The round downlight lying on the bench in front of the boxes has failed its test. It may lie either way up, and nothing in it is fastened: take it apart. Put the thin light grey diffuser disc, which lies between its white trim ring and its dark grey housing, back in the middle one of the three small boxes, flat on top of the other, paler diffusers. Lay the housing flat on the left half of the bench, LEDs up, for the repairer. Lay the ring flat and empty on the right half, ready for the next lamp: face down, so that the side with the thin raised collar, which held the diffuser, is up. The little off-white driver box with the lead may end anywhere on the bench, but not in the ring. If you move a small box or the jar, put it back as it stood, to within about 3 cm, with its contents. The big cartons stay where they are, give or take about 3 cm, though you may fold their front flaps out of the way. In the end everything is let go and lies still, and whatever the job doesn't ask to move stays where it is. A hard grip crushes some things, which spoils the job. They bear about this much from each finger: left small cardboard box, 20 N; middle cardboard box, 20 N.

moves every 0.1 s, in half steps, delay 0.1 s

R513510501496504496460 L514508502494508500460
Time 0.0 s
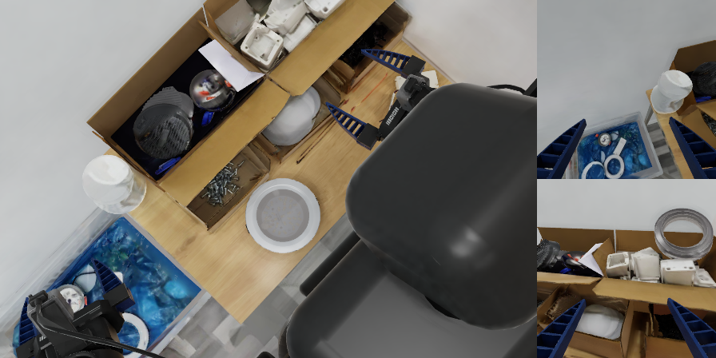C582 R532770331419522554555500583102e625712253 L427748248457559569585501553102e510737177

R526522501493508493460 L529516504487516502460
R552546501485514484460 L563536511476534503460e485464438
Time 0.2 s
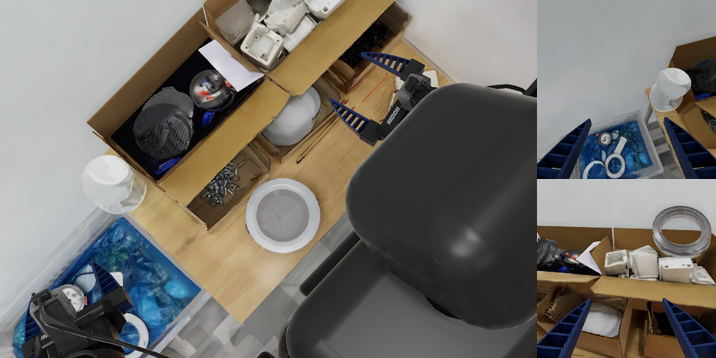C582 R533771331420524555556500583080e625711252 L429749248459560568587502550079e510736176

R575566503477522477460 L589550515468548503465e473452422
R594578501473526473460 L613566515460564502477
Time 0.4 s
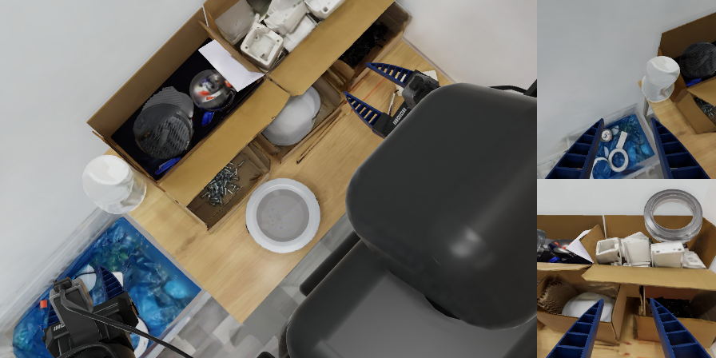C582 R537775332423530557560501580058e626710252 L433751249464564568590506542057e509734172

R602586500472530472464 L623568516460572502491
R598582502475530474480 L626568519467576500500e430456459
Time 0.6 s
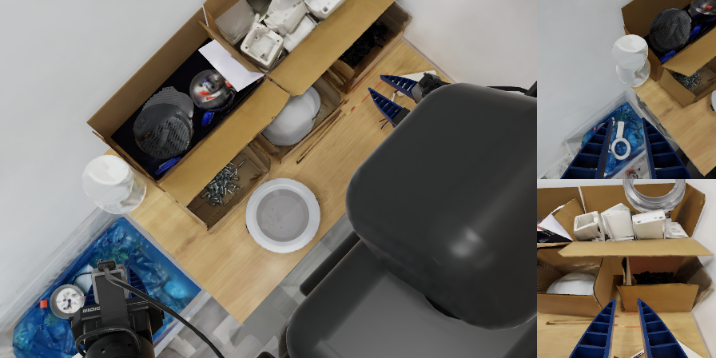C582 R549785332436546561570502572020e628707251 L447759251482575563598513513035e503729165

R586574499477528477494 L624568520472578499500e412456469
R562552499483518482500 L626572516476580497500
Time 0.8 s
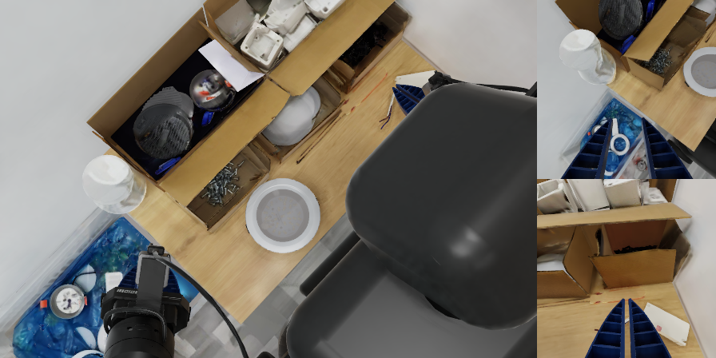C582 R559793333447556563577502563004e628706250 L459766253498582558598513484035e496725162

R540534498489512488500 L624568517481582494500
R517516499497506495500 L624566517488580489500e413494537
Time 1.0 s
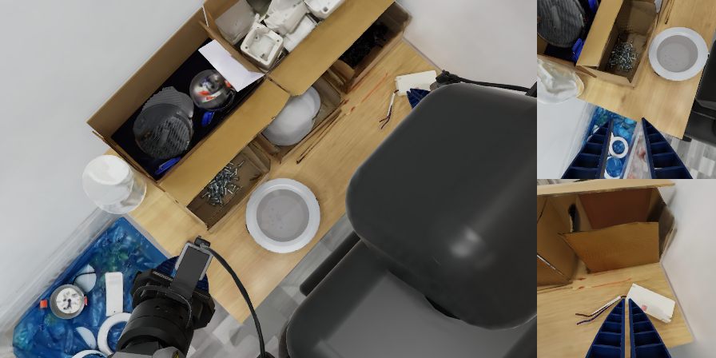C582 R565798333454563563581500559004e629706251 L472773255515586549589510456035e488723162

R504506498 L623564519494580486500e412498553
L613562515498572487500
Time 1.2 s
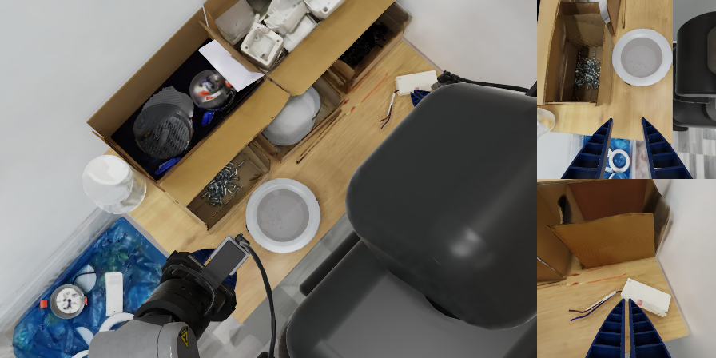C582 R566799333456564563582500557004e629706251 L485780257531587539573505432035e480723167

L603556523501560487500
L599552530501540490500e478530569
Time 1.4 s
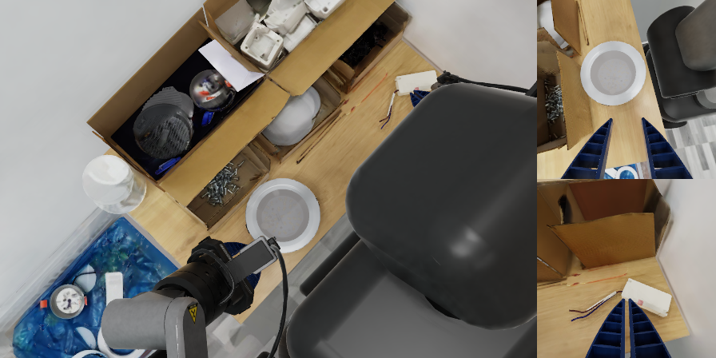C582 R566799332456564563582500557004e628706251 L496786259543585530554502416035e475725173

L596550540501524493500e487526566
L570536530500512497500
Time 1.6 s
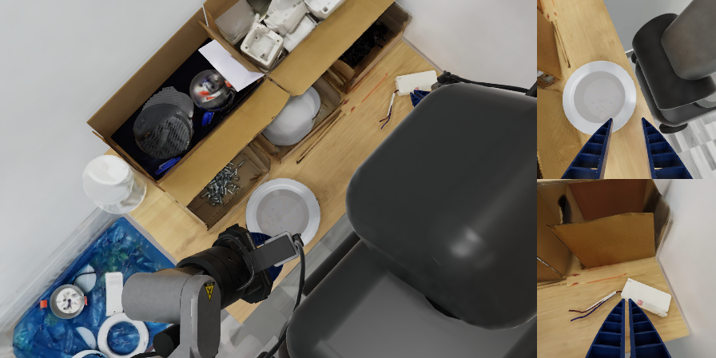C582 R566799333456564563582500557004e628706251 L503790261548584525545501411035e474727178

L547522523
L519510512
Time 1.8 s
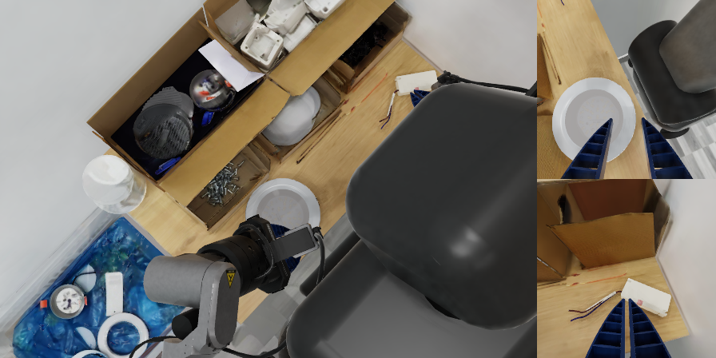C582 R566799333456564563582500557004e628706251 L512795265551583523541500409035e474730184

L507502504e488496508
Le486492504
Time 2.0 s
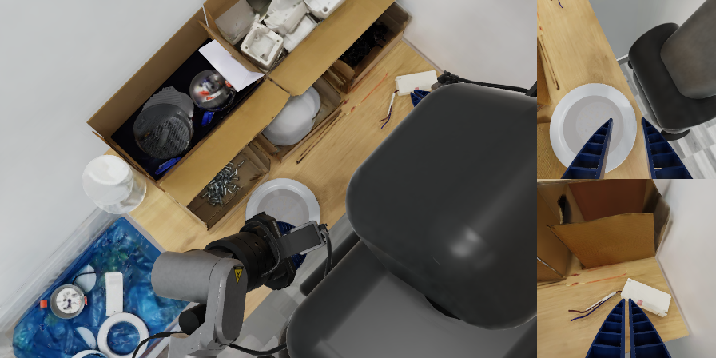C582 R566799333456564563582500557004e628706251 L514795266551583523541500409035e474731185

hold
hold
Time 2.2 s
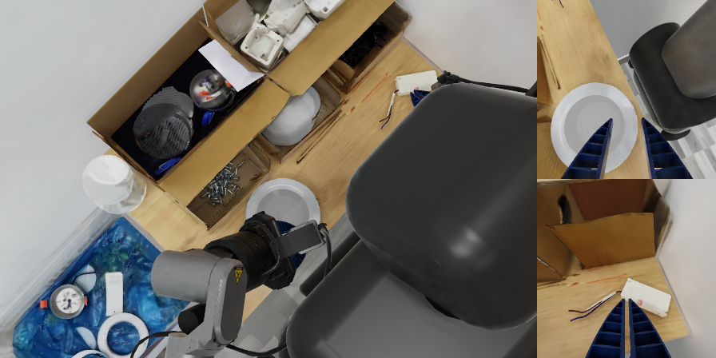C582 R566799333456564563582500557004e628706251 L513796266551583523541500409035e473730185

hold
R499512501 L501510496
R499526501 L501520493
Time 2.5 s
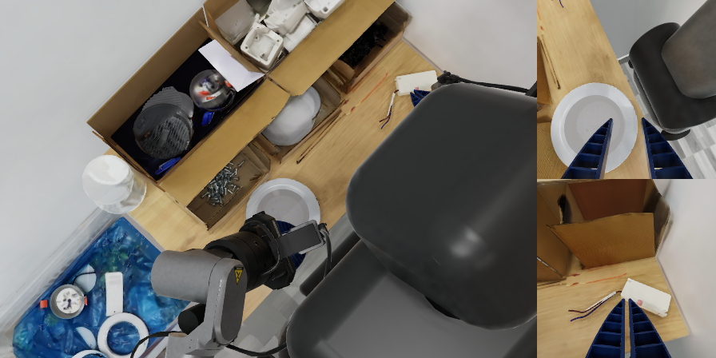C582 R566800333456564563582500557004e628707251 L513796266551583523541501409035e473730185

R496544504 L500530492
R496558507 L498532493e492496500
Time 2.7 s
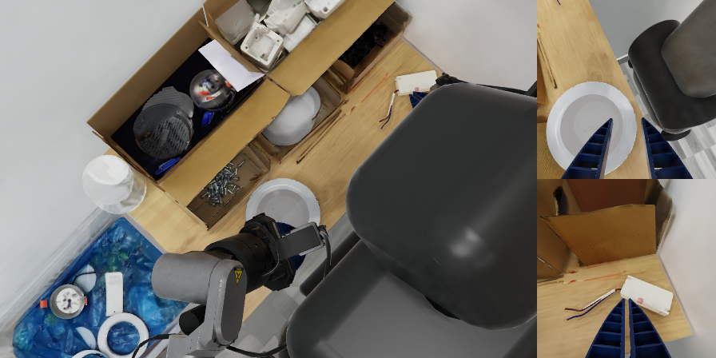C582 R566803333456564563582499557004e626709251 L513798265551583523540501409035e474730185

R495540517 L501528496e489496503
R496518526 L498522496
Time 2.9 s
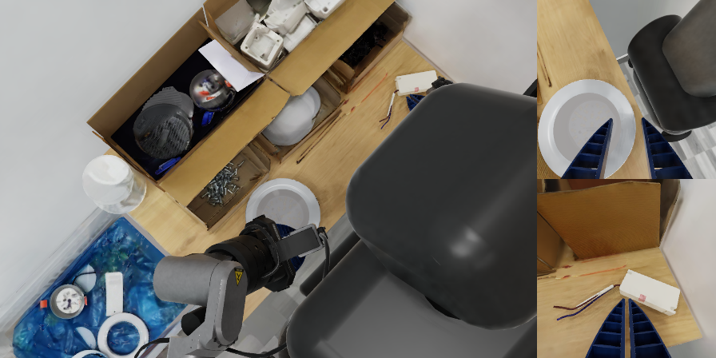C582 R566807333456564563582499557004e624712251 L514800265551583523541501409035e473730185

R495504533 L499512499
R496502534
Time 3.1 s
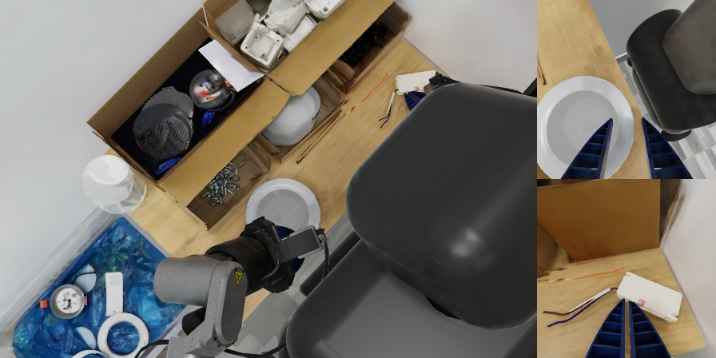C582 R565809336456564563582500557004e624714254 L513803264551583523541500409035e473730185

R496498531 L501500501500500500465
R499498526e517506534 L501500501500500500465
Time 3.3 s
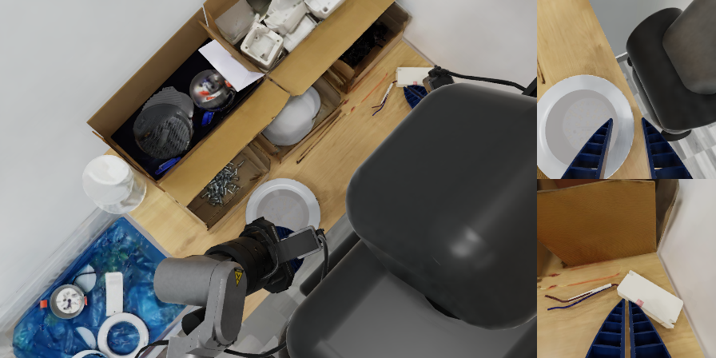C582 R565810339456564563582500557004e625715257 L513803264551583523541500409028e473730185

R498490511 L501500501500500500479
R494482497 L501500501500500500483
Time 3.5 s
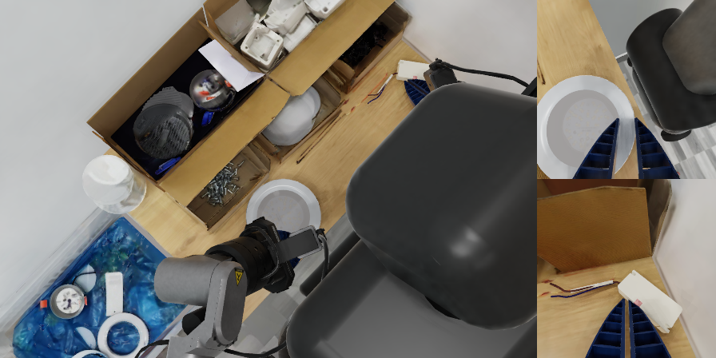C582 R565809341457564564582499557004e627715259 L513803264551583523541500409018e473730185

R495464488 L500500500500500500483
R502452483 L500500500500500500483
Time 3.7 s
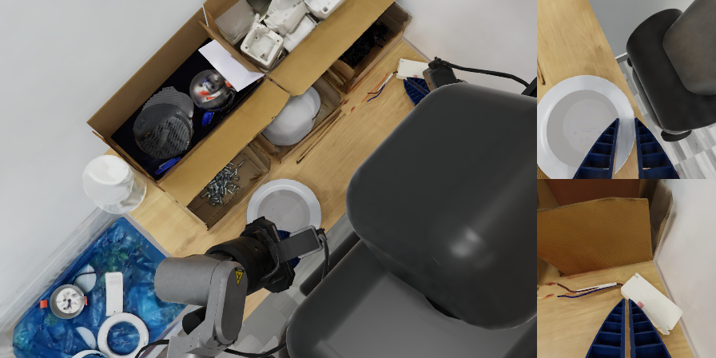C582 R565807341456564564582499557004e628714260 L513803264551583523541500409018e473730185

R501460484
R499472489
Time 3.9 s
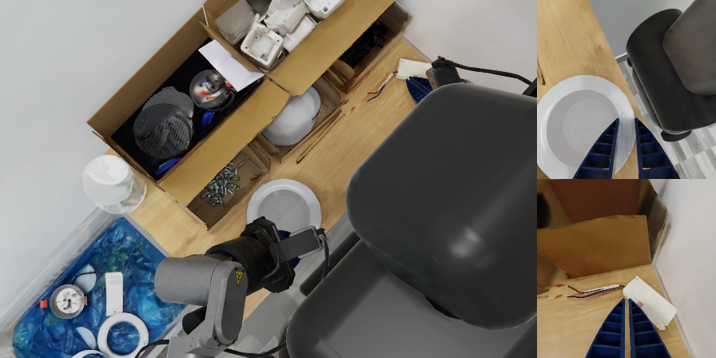C582 R565802340456564564582499557004e631711259 L513803264551583523541500409018e473730185

R498486493
R498496496 Le492496503
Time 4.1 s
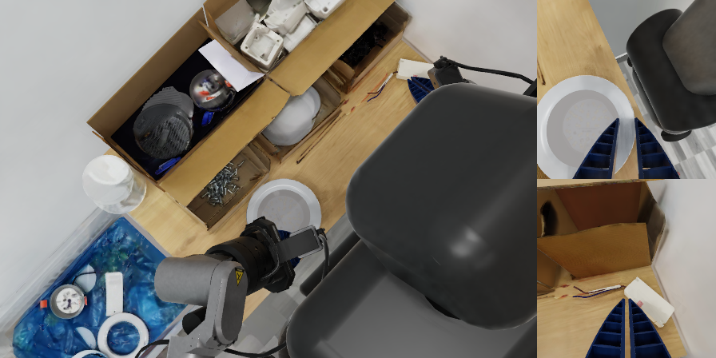C582 R565800339456564564582499557004e632709259 L513803264551583523541500409018e473730185

Le492496503
hold
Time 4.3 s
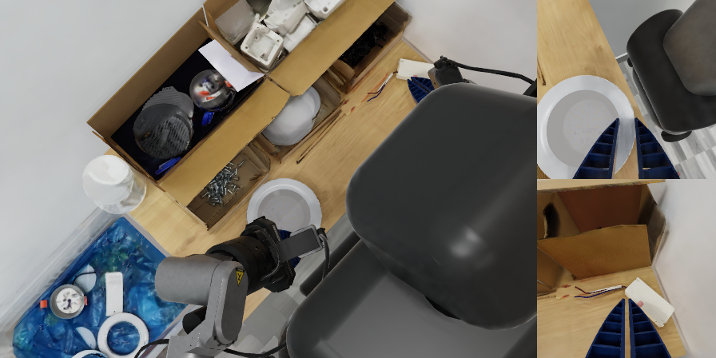C582 R565799339456564564582500557004e632709258 L513803265551583523541500409018e472730185

hold
hold
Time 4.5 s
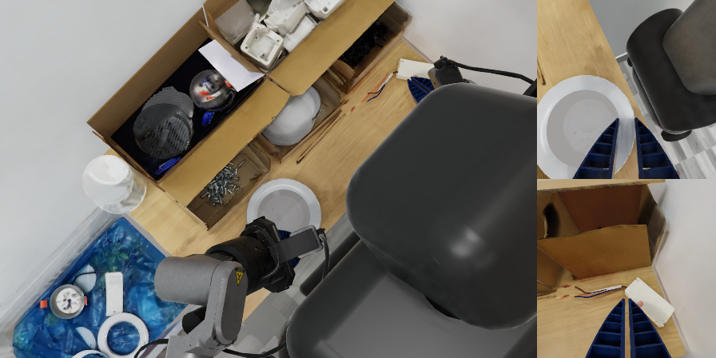C582 R565800339456564564582500557004e632709259 L513803264551583523540500409018e472730185

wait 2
R490490493500494503500 L500492500
R479478487502490504500 L500484500
R457458473509482508500 L505464494
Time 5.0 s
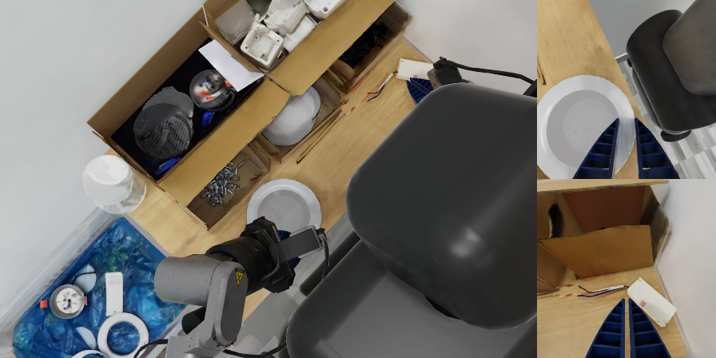C582 R564798338454563563581500559004e633708259 L514802264551583523541500409018e472729185

R440442462512476511500 L511450488
R420442458512474513532 L508436488502478486490
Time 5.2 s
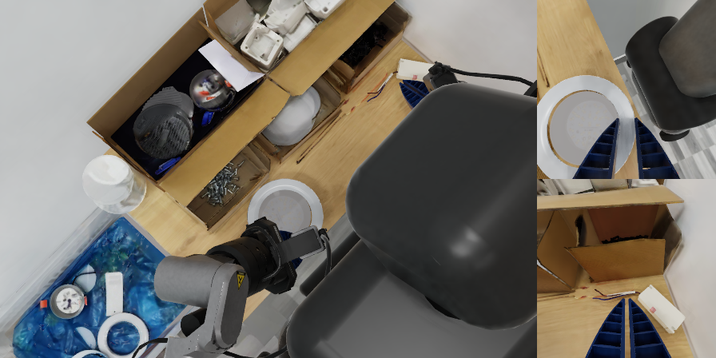C582 R559794335448560561576500565004e633706257 L514798264551583523541500409018e471728184

R403444459514472515532 L502428489504456474490
R392456462511474515520 L494430486501446466490
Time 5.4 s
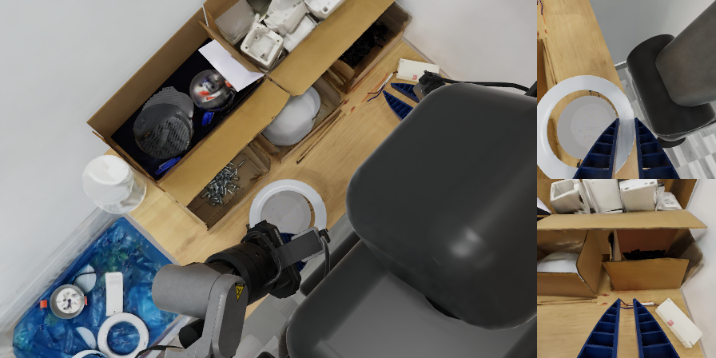C582 R553789332442556559571500571015e633705256 L516793263553581526546499411018e471727181

R383466465511476515500 L494430486501446460490
R382474470509476514500 L491452489500460470490
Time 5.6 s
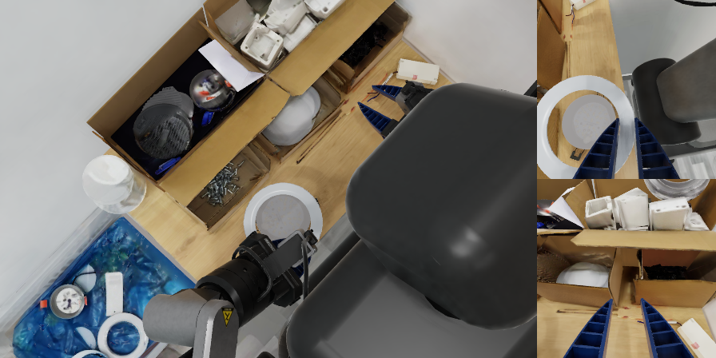C582 R540784327432549554562500578034e631708257 L515783262557571540565490425018e474722170

R382480472508478515500 L495470490499474480490
R399498493508486509500 L497484497501488490490
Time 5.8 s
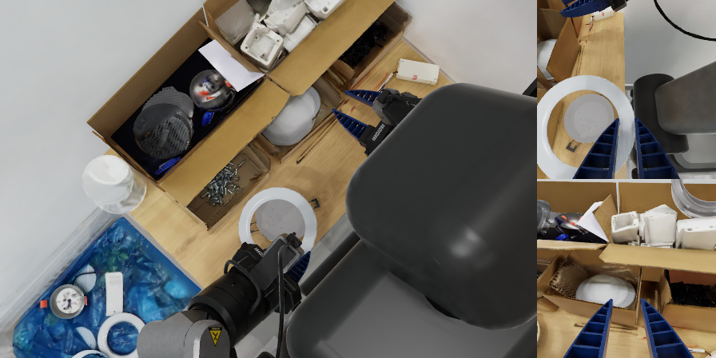C582 R528782324426544550556500583034e629712259 L514779261558566548573484433018e476718164

R416514510503492505500 L499496499
R432522522
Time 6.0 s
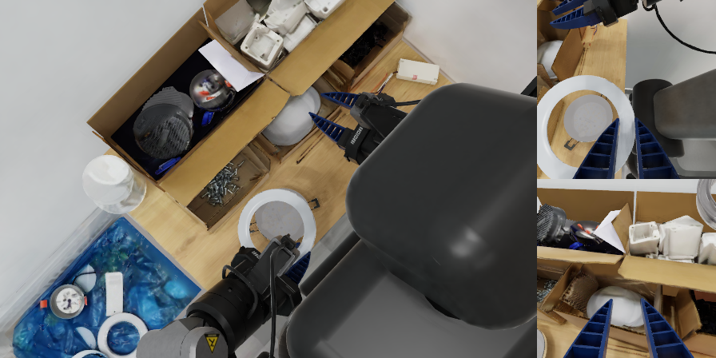C582 R519783323423542548552500585034e626718263 L514778261559564550574482436018e477717162

R442522526
R463494518502502504500
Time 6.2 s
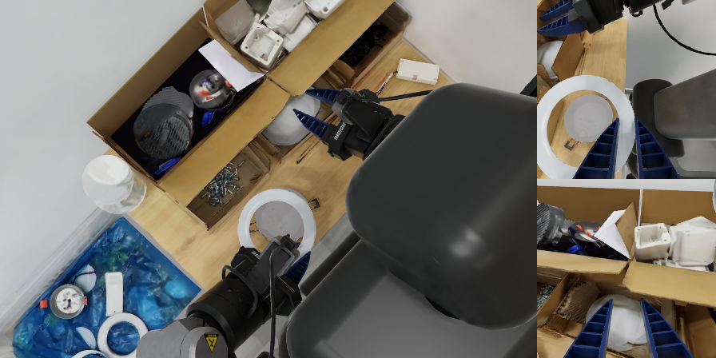C582 R513785325422541547551500586034e623723268 L514778261559564550574482436018e477717162

R478466510
R481450512502504504500e508502521
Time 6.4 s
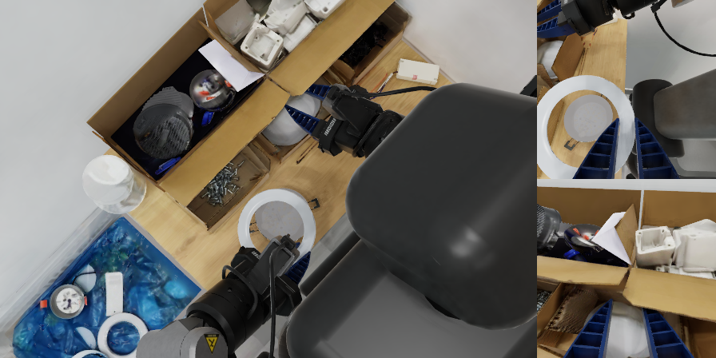C582 R510784327422540548552500585034e621725270 L514778261559564550574482436018e477717162

R478444518504502504500
R467446524505502507500
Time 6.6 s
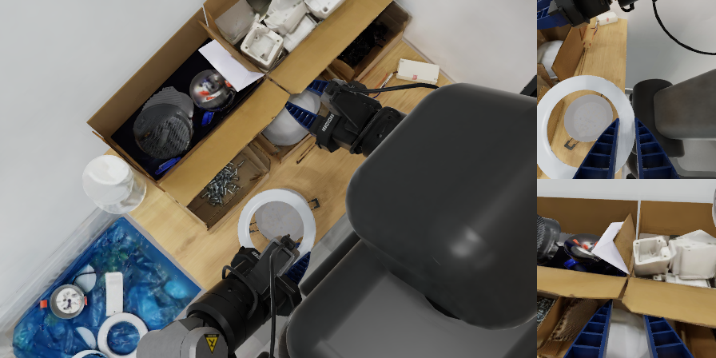C582 R509780329422540549554500584034e622725272 L514778261559564550574482436018e477717162

R462456530505504507500
R463468529505504507500
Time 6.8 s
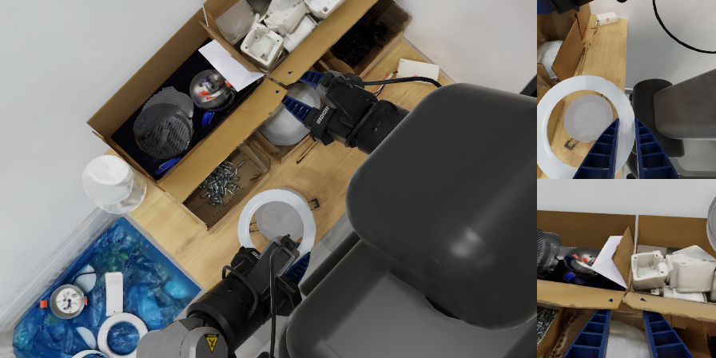C582 R507776330422538550554500584034e622726274 L514778261559564550574482436018e477717162

R467476524503502508500
R481490515e488512519
